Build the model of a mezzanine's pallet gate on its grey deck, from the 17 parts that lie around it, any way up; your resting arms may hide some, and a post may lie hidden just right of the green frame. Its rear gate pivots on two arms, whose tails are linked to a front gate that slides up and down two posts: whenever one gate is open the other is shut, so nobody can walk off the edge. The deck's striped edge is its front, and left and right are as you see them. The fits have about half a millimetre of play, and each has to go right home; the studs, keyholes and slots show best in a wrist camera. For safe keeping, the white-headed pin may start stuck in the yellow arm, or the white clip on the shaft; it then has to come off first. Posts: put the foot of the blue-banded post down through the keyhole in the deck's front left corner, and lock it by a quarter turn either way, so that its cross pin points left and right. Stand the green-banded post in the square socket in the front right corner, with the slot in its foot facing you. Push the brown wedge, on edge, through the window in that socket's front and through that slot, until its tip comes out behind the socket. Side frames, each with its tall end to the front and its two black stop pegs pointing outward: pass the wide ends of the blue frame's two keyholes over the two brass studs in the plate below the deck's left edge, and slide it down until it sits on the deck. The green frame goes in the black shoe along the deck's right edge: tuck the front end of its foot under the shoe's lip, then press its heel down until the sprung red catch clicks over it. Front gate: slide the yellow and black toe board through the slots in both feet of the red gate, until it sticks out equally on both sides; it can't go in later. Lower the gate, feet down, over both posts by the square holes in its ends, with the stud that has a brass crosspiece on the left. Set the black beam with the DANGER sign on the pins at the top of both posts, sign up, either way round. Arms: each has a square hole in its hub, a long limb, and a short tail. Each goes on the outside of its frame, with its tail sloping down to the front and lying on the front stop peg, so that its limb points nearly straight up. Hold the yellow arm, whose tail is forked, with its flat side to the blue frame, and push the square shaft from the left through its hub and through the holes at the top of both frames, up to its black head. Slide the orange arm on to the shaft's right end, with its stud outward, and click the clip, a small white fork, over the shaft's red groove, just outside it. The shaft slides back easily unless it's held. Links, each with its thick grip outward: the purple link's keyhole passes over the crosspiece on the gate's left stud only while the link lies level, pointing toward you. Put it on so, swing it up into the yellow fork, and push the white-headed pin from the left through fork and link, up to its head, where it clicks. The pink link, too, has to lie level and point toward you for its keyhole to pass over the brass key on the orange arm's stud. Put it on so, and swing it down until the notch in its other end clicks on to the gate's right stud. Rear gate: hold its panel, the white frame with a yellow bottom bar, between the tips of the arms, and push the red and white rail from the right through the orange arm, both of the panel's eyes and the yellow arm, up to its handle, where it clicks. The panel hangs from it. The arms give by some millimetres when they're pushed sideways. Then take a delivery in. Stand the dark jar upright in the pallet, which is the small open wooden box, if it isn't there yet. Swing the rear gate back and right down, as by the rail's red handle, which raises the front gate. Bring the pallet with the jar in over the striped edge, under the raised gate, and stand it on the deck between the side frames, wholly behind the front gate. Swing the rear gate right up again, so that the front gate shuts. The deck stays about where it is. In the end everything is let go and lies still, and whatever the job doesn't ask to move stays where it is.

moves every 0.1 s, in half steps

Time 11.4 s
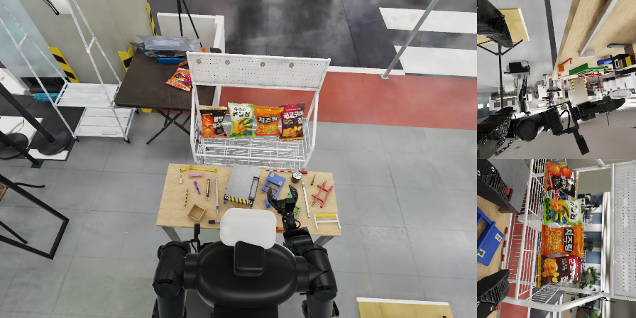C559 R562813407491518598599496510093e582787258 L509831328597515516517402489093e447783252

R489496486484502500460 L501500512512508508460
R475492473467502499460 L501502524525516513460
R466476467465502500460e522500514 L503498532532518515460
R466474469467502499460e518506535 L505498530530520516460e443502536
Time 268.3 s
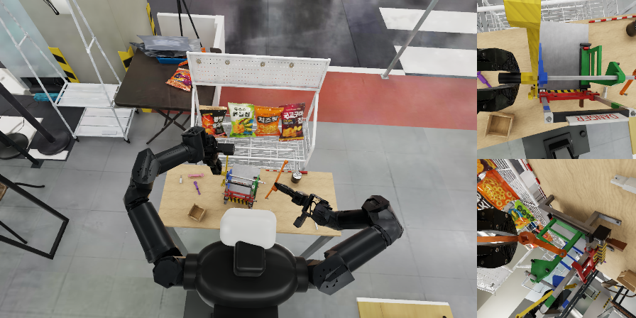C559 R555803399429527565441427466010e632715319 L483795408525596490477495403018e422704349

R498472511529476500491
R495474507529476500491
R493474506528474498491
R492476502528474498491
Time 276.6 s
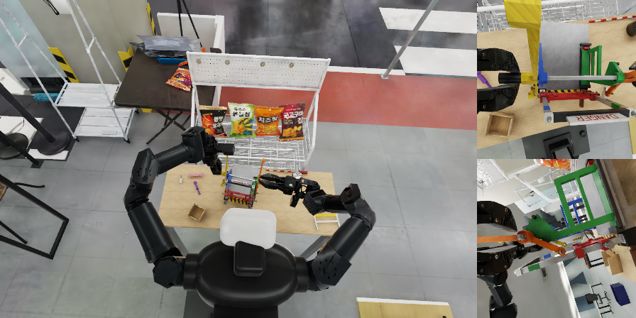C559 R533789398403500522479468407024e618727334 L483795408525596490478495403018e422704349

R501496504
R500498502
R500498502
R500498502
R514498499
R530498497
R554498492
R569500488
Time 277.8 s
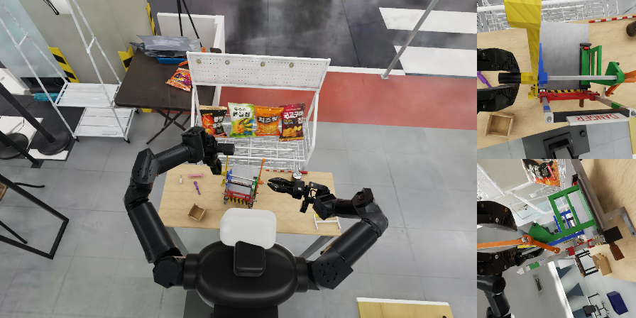C559 R544792395405510531468462413024e626721327 L483795408525596490478495403018e422704349

R504520483476520483500
R504522481474518483500
R504520483474518483500e531470458
R502522483476520483500e532478452
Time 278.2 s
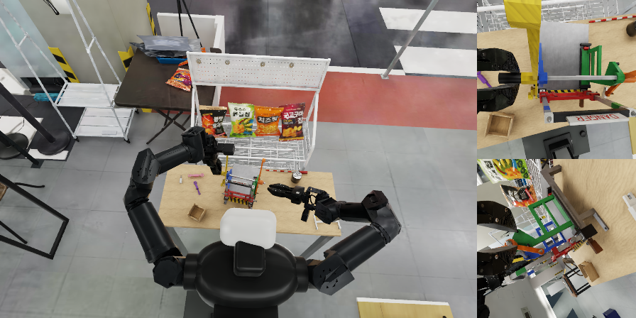C559 R546799391414530540450452428024e631713321 L483795408525596490478495403018e422704349

R501516485478522485500
R498514484476518485500
R502520481474518483500
R500520484478520483500e516494472
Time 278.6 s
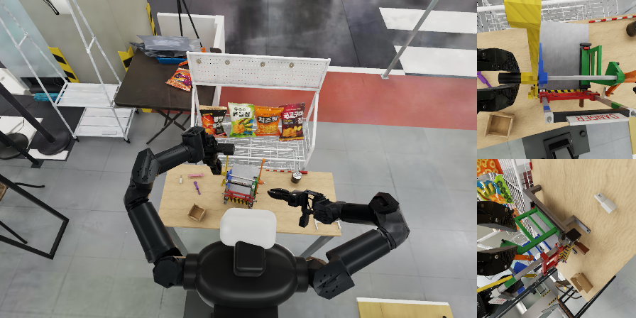C559 R546804389424546545435448444024e633709317 L483795408525596490478495403018e422704349

R500520482478520483500e516502472
R498518484476520485500
R497518486476518485500
R496520484476516483500
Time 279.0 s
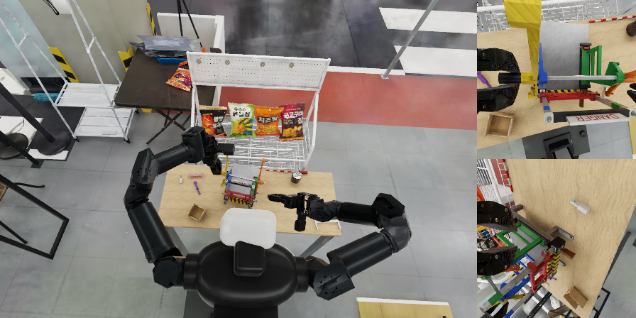C559 R548811385440566545420450468024e634707315 L483795408525596490478495403018e422704349

R496520484476518483500e489492517
R496520484478518483500e488496519
R496524482476518485500
R497526480476518483500
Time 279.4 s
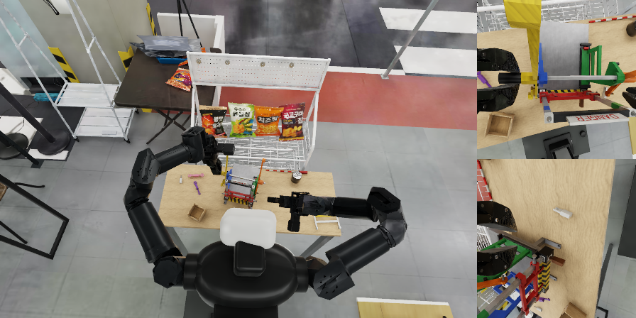C559 R548815382454579541411456486024e631706319 L483795408525596490478495403018e422704349

R500526482476518483500
R498524482476518483500
R498526484476518483500
R499526486478518483500
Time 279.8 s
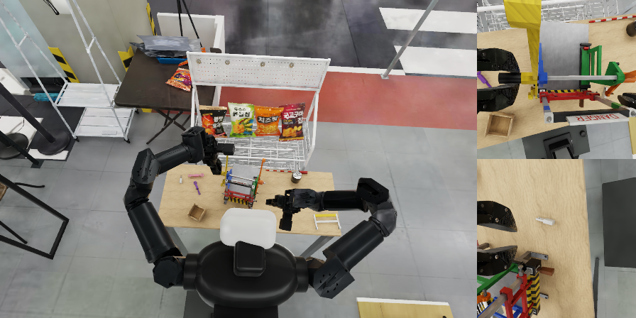C559 R549821378471591530406467507024e624704328 L483795408525596490478495403018e422704349

R501528487477518481500
R501526485476518483500
R501526487476520483500
R503528487476520483500
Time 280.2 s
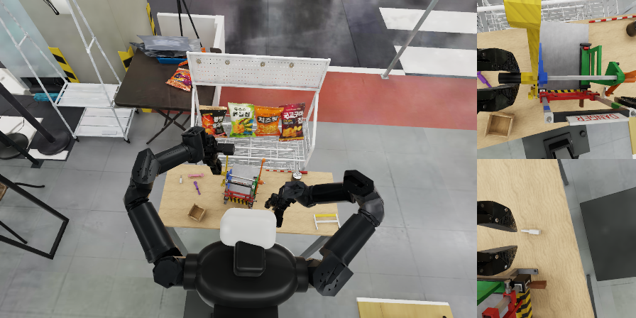C559 R550827374487598515405484526024e616704336 L483795408525596490478495403018e422704349

R499530488478520483500
R501534494485514487500
R498532498492506494500
R502528498495504497500
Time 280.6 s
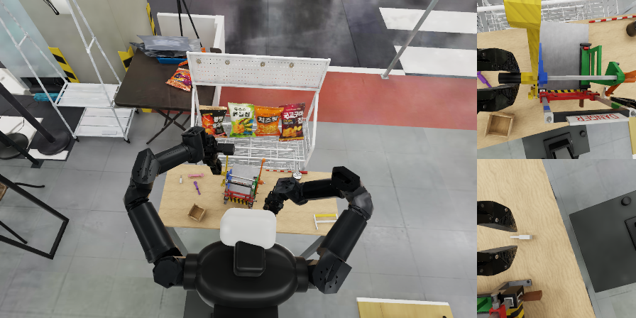C559 R550833372497600503407496537024e608708342 L483795408525596490478495403018e422704349

R500522500495502497500e495522505
R502518500
R500516498498502498500
R500516498
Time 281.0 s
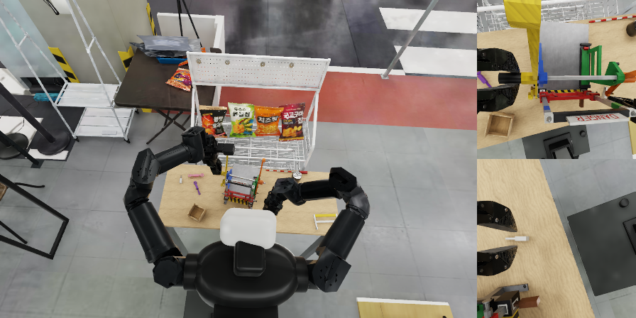C559 R551837371499600501407499538024e607712343 L483795408525596490478495403018e422704349

R500516500498504498500
R500514500
R500508500
hold
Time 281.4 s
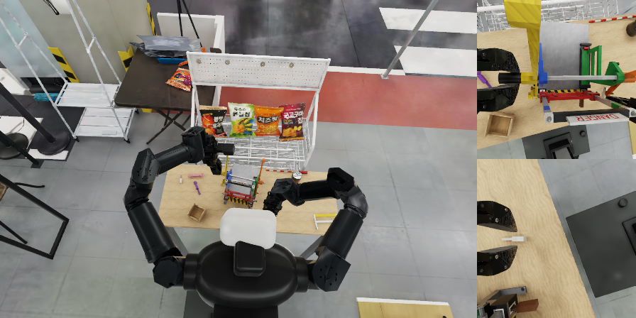C559 R551839371500600500408500539024e606713344 L483795408525596490478495403018e422704349

hold
hold
R498514500500500500507
R498524500500498500507
R500524498500498498506
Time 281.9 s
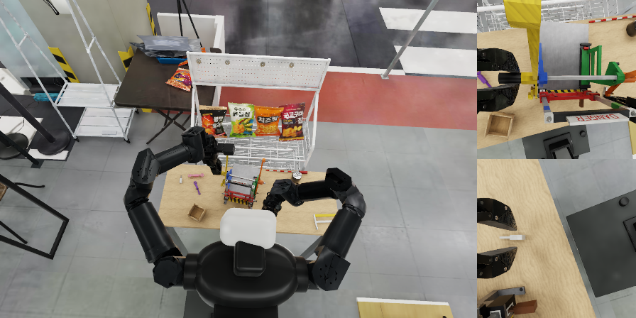C559 R550841372499600501408499539028e605715345 L483795408525596490478495403018e422704349

R502522498
R502520498
R504518499
R504510499
